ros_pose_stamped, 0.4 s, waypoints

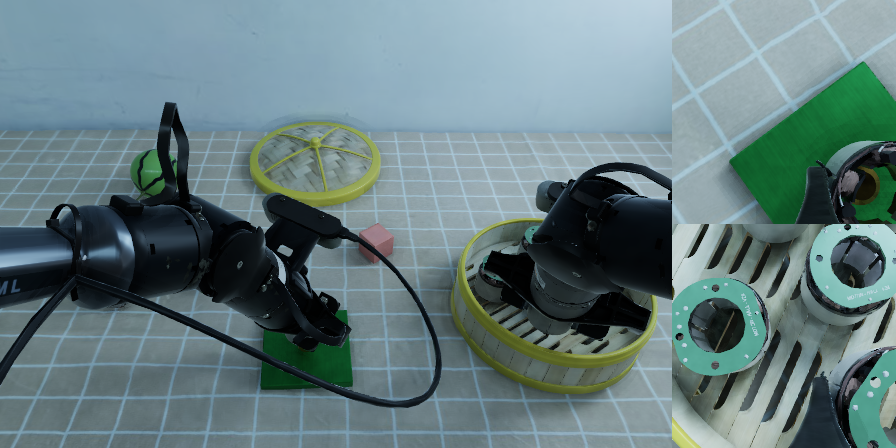R 364 -217 82, 41 -27 -87, -53 -85 1, 46. L 362 49 65, 39 -27 -88, -57 -82 -1, 46. Camera 11 20 514, 75 -1 -67, -1 -100 1
right_pose: {position: {x: 0.3639, y: -0.2168, z: 0.0821}, orientation: {x: 0.930, y: -0.267, z: 0.242, w: 0.076}}
right_gripper: {position: 0.0462}
left_pose: {position: {x: 0.3623, y: 0.0486, z: 0.0647}, orientation: {x: 0.925, y: -0.290, z: 0.233, w: 0.070}}
left_gripper: {position: 0.0462}

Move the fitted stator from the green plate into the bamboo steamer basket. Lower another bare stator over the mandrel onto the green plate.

right_pose: {position: {x: 0.3670, y: -0.2136, z: 0.0640}, orientation: {x: 0.932, y: -0.264, z: 0.238, w: 0.075}}
right_gripper: {position: 0.0354}
left_pose: {position: {x: 0.3634, y: 0.0485, z: 0.0531}, orientation: {x: 0.926, y: -0.290, z: 0.232, w: 0.069}}
left_gripper: {position: 0.0349}
